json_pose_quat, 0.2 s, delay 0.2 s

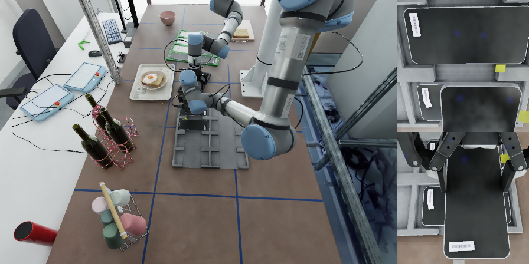R 434 166 93, 2 28 -96, 100 -1 1, 88. L 443 279 87, 0 -36 -93, 100 -1 0, 76. Camera 369 1127 995, 3 -58 -82, -100 -4 -1
{"right": {"position": [0.434, 0.166, 0.093], "rotation": [0.094, -0.704, -0.696, -0.104], "gripper": 0.088}, "left": {"position": [0.443, 0.279, 0.087], "rotation": [0.129, 0.700, 0.690, -0.130], "gripper": 0.076}}

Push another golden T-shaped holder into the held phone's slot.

{"right": {"position": [0.442, 0.159, 0.091], "rotation": [0.157, -0.692, -0.684, -0.166], "gripper": 0.087}, "left": {"gripper": 0.036}}
